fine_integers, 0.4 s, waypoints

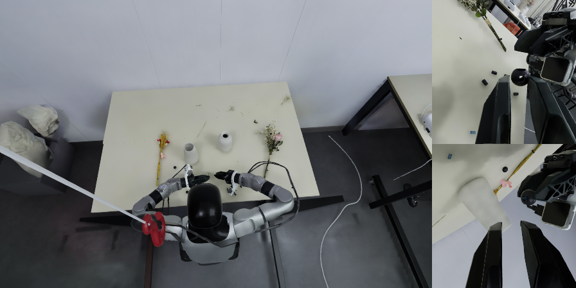R 263 -52 122, 36 84 -41, -59 55 59, 14. L 253 -2 108, 18 -98 -9, -75 -20 63, 14. Camera -106 -25 1160, 46 -3 -89, -7 -100 0
26301,-5206,12176,-4906,21488,11471,1351,25342,-220,10820,16176,-5976,8059,1441

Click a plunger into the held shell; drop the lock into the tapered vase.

25948,-10193,9176,-7030,26411,7140,1480,25278,-174,10905,16139,-5894,8082,0
